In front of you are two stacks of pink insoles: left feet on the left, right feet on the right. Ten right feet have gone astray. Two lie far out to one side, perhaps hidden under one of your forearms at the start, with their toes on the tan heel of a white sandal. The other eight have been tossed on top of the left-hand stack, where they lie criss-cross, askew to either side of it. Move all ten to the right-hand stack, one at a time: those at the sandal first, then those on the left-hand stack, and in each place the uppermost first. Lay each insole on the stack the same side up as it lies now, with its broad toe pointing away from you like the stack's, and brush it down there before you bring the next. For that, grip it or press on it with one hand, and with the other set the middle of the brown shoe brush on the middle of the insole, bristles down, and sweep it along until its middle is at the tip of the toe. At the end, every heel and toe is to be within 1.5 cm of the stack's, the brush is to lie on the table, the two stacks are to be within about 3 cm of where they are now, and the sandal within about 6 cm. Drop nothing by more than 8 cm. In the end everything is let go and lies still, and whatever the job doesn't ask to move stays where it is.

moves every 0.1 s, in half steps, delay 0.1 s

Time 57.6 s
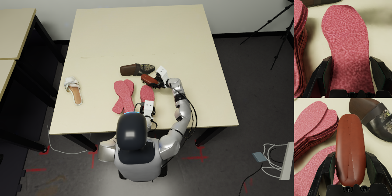C563 R504724394426552544555508583043e542698330 L498740361506550587599507489058e459736308

hold
hold
hold
hold
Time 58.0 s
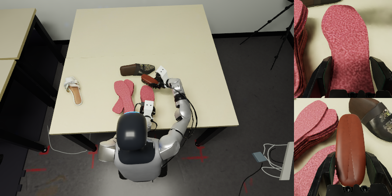C563 R504724394427552544555507583043e542698330 L498740361506550587599507489058e459736308

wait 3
L500498500500500500514
L500498500500502500513
L500498500500502500510
hold
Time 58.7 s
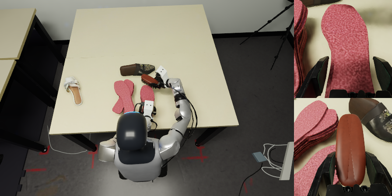C563 R504724394427552544555507583043e542697330 L498740361507550586599507488069e459736308

hold
hold
R527500485500496498490 L500482508
R553502468500492494490 L499464516
R558504465500490494490 L497462516
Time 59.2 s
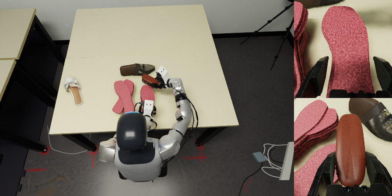C563 R507723393427553544555506584043e544697329 L498738362507549587599507488069e458736309

R550506462500488494490 L471470519504500498500
R548506462500488496490 L445474526508500496500
R558508463500490494490 L431468529512500495500e464506498
R558508461500488494490 L429476525508490492500e480510489
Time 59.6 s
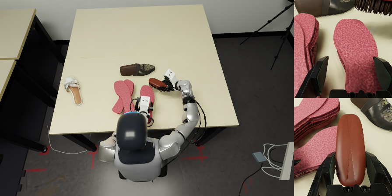C563 R518723387427555540550504587043e551696324 L492732366507546589599507488069e456734312

R562506461502488494490 L419486520504478494500
R562506463500490494490 L415492520502472498500
R539506476 L423498515498470498500
R519504489 L436504509496470498500
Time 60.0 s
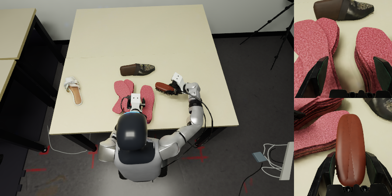C563 R527723380426558535544501590043e555695320 L479729370499543590600503499069e454735310

R506506496 L448508504494472498500e527508483
R506506498 L468506501496482498500e531508483
R506508498 L466504502498482502500
R504506498 L464504504500484504500
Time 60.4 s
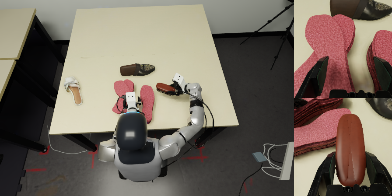C563 R528724380426558534543501590043e555695319 L471730370487545588599501514069e457736309

R502506498 L472506501498486502500
L476506501498488500500
L478504501498488500500
L480504501498488500500
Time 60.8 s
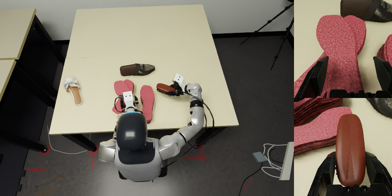C563 R529724379426558534543502590043e556696319 L468730371482546587598501520069e457736308

L480506499496488502500
L484506499496492502500
L490506500498494502500
L496504502
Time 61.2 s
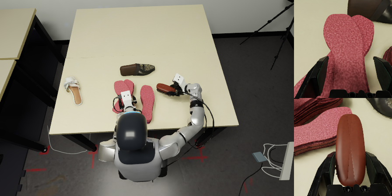C563 R529724379426558534543502590043e556696319 L465730371477547585597500525069e457736308

hold
hold
hold
hold
hold
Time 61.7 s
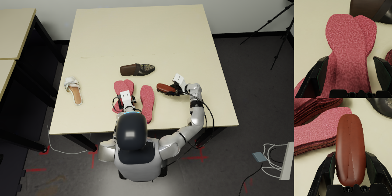C563 R529724379426558534543502590043e556696319 L464730371476547585596500527069e457736308

hold
hold
hold
hold
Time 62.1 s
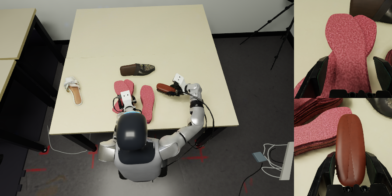C563 R529724379426558534543502590043e556696319 L464731371476547585596501527069e457737308

L500512500
L500522500
L500526500502502500500
L502522502
L502518502e507510480
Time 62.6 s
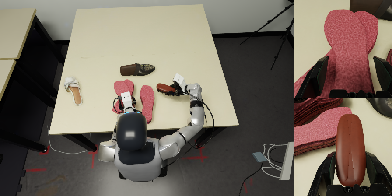C563 R529724379426558534543502590043e556696319 L464734371476547585596502526069e455738306

L502516502e515508481
L498516502
L490512504502496500500
L496510502
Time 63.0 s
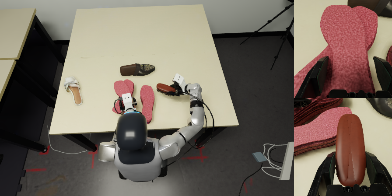C563 R529724379426558534543502590043e556696319 L464738371477546586597501526069e455739304

L500506500
hold
hold
hold
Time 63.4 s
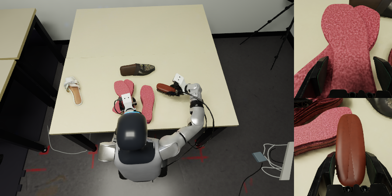C563 R529724379426558534543502590043e556696319 L464738371476546586596500526069e455739303

L498502498500500500475
L498502498500500500475
L500500500500502498485
L502500500500502500486
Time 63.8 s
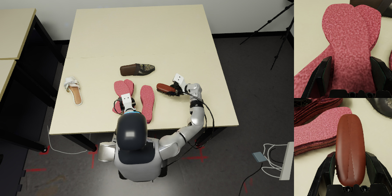C563 R529724379426558534543502590043e556696319 L464738371476546586596501527059e455739303

L502500500500502500487
L500500500500500500487
L500480500
Re500500500 L500480500e505494512
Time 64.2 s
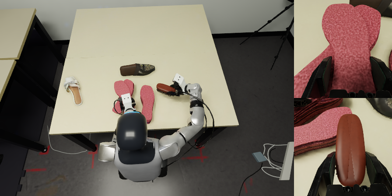C563 R529724379426558534543502590043e556696319 L464738371477546586597501526059e455739303

Re500500500 L500484500e497494512
L498474500
L524472501504514500490
L546478500506530502490
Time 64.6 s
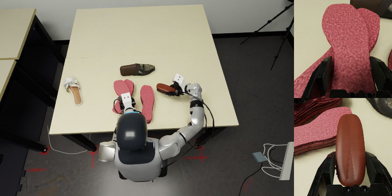C563 R529724379426558534543502590043e556696319 L466734371479546586597501524059e455738305

R474500493502490504490 L562492491504538506490
R449502484504478506490 L583494482502544508490
R451502484504478506490 L565494485500530506490
R468500491502486504490e496504504 L536494492502516502490e508498502
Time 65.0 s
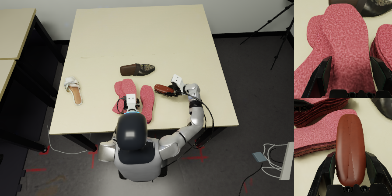C563 R524725378423557530538502593043e555696319 L474734370493545589600505505059e455738306

R468498491502486504490 L542496490500514502490
R472500491500488504490e494502506 L532498491500510502490e508498502
R478496495502490504490e496502504 L520498495500506502490e500496506
R470494493502488504490 L532502491500510504490
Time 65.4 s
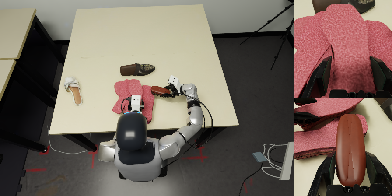C563 R520725376420555525532503595043e555697320 L481733368500545589600506497059e457738306

R474494495502490504490e494502506 L534500492500510502490e506496506
R480496495502492502490e496500506 L524500495500506502490e502496508
R474494493502488502490 L528500493498508502490
R476494495502490502490e494500508 L526500495498508502490e506494508
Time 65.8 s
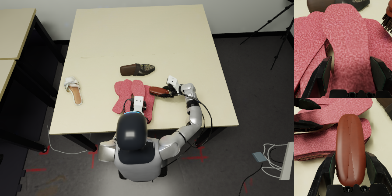C563 R517725376418554522528503596043e554697321 L485734367503545589599508492059e457737307

R482494495502492502490e494500506 L520498497498506500490e502494508
R492496498e498500502 L504498500e489494512
R476500493502490504490 L526504491498502504490
R476502495500490504490e492504508 L526504491e510496506
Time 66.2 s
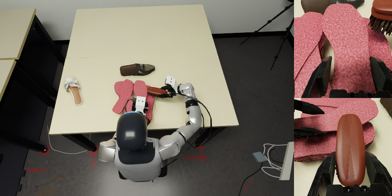C563 R515724375417553519524503597043e554698321 L487734366506546589599509489059e457737308

R482500495500492502490e494504506 L520502493e504494508
R480502495500490502490 L520504493498502502490
R480500495502492502490e494504506 L522504493e508494506
R486502497502494502490e496502504 L516500497e504494508
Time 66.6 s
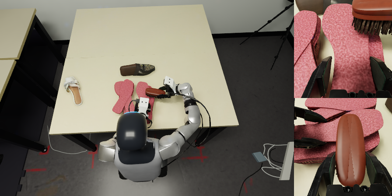C563 R511725374415551514519504598043e553698322 L493735363508548587598510486058e458736309

R484500495502492502490 L518502495498500502490
R484500495502494502490e494502506 L516502495e506492510
R478500495502492502490 L526504491496502502490
R480498495502492502490 L520502495
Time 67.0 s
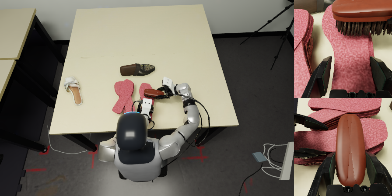C563 R510726373414550512516503599043e552699323 L495736362508549587598511485058e459735309

R476504493502494502490 L518504495
R484502495e500500500 L504502500e502496504
R482504491 L502502502
R484504491 L500504502500496502490
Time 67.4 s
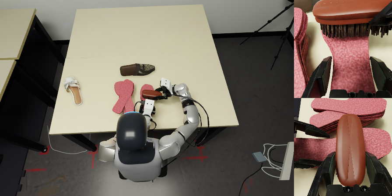C563 R507726372414550511514503599043e552700323 L498737361509550586598511483058e460735310

R480504489 L500504502
R482506489 L500502502
R482506489 L498502502
R482506489 L498504502
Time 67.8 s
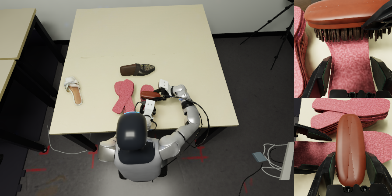C563 R505727370414550511514502599043e553700322 L499738361508551586598512483058e460735309

R486504491 L498502502
R492502496 L498500504
R496500498 L496500504
L496500504
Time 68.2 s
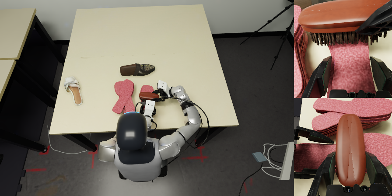C563 R503728369414550511513502599043e553700321 L499739360508550586598512484058e460735309

L496498504
L498498504
hold
hold
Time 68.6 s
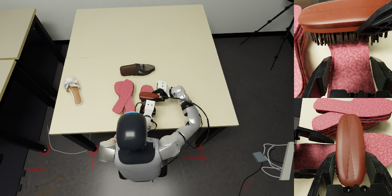C563 R503728369414550510513502599043e553700321 L498739361507550586598512484058e460735309

hold
hold
R496512500 L500500502500498502490
R494524502 L498504502502498504490
R496528502 L498506502
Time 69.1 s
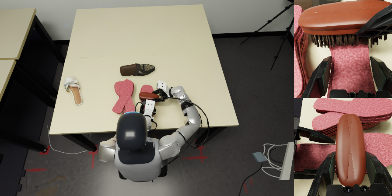C563 R502729369413549510513503599043e553701321 L498739361506551586598513485058e460735309

R500528504 L498508500
R502524502 L502508498
R500522502 L500506498
R499520514498510496490 L500504498
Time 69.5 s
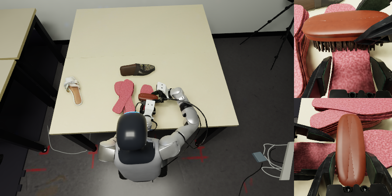C563 R502732369413548510513502599043e552703322 L498739362505550587598513487058e460735309

R499518528494520496490 L500504498
R496516552492532496490 L500502496
R493514572492538496490 L500502496
R492514584492542496490 L502502496
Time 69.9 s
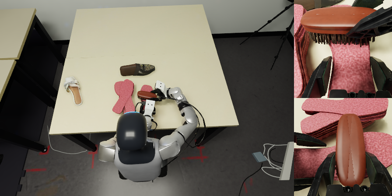C563 R499732377415548521526504597043e549703324 L498739362505550587598514487058e460735309

R496516588492542494490 L502502498
R503516560494530494490
R503516558494530494490 L502504498
R501514566494534494490
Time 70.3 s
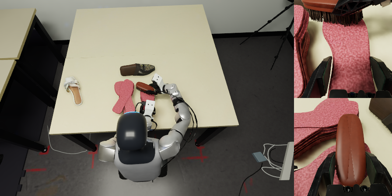C563 R497733388419548534542506591043e542703329 L498739362505549587598514486058e459735309

R499514568494538494490
R505514558494534494490
R509512532496520494490
R509514516496510494490
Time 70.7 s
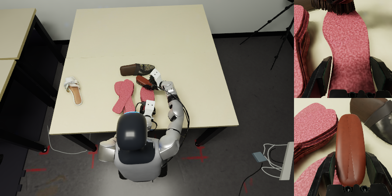C563 R495733398427549548558508581043e534702332 L498739361505549587598514487058e459735309

R510486500498502494490
R510466496498502494490
R504458494
R503466488500494500490 L498500500
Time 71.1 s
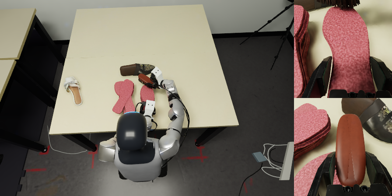C563 R498731399431552550562507578043e535700332 L498739361505549587598514487058e460735309

R513474487502492498490
R519476485502490498490 L500498500
R513484483500490500490
R511490486500492500490
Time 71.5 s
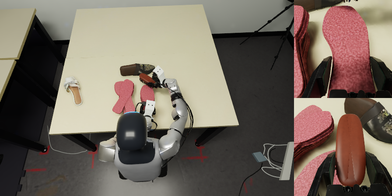C563 R501727397429552548559507580043e539698331 L498739361505549587598515486058e460735309

R511492488502494500490
R510492490502494500490
R510490490502494500490 L498498500
R510488490502494500490
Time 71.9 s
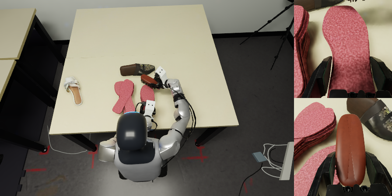C563 R503726395428552545557508582043e541698330 L498739361505549587598515486058e460735309

R506490494
R502492498
R498494500
R498494500
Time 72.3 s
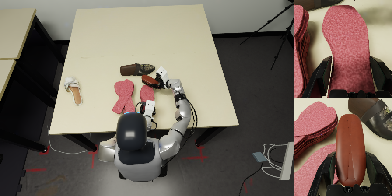C563 R505725394427552544556508583043e542698330 L498739361505550587598514486058e460735309

R498494502
R498496502
hold
R498496500
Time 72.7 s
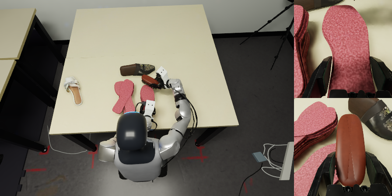C563 R505725394427552544556508583043e542698330 L498739361505550587598514486058e460735309

R498496500
hold
hold
hold
